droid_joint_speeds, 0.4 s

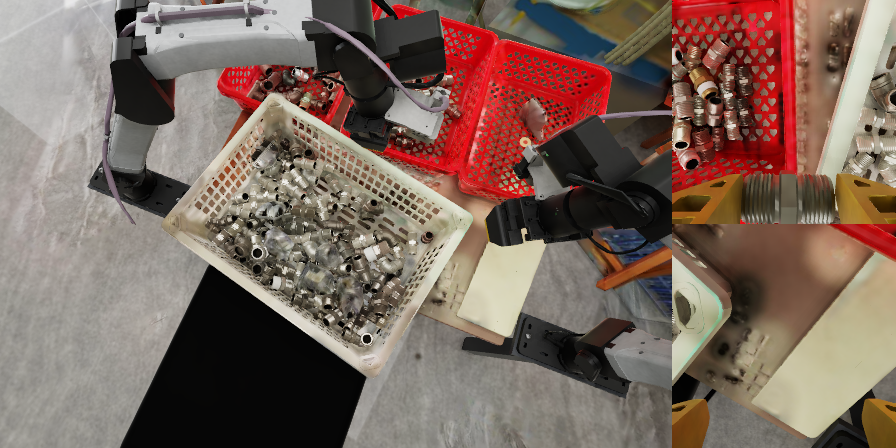R joints 55 76 67 -72 -5 26, 131 -235 173, 2 19 -98, 49 -86 -15, 71. L joints -64 123 125 -75 -1 26, 209 19 193, 15 -25 -96, -99 -2 -15, 41. Camera -127 -21 769, 26 9 -96, 36 -93 1

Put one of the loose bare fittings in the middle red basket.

[0.44, 0.26, 0.17, 0.16, 0.06, 0.64, 0.23, 0.18, 0.22, 0.02, 0.35, 0.02, 0.14, 1.00]
